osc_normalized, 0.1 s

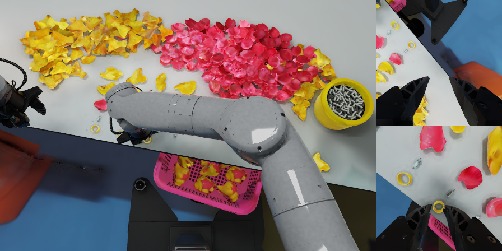R 360 149 19, 0 0 -100, 51 -86 0, 30. L 389 457 132, 0 0 -100, -64 76 1, 43. Camera 129 1 853, 32 1 -95, 1 -100 -1

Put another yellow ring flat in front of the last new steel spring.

[-0.004, -0.029, 0.070, 0.007, -0.005, 0.031, 0.02, 0.000, 0.000, 0.000, 0.000, 0.000, 0.000, -0.09]
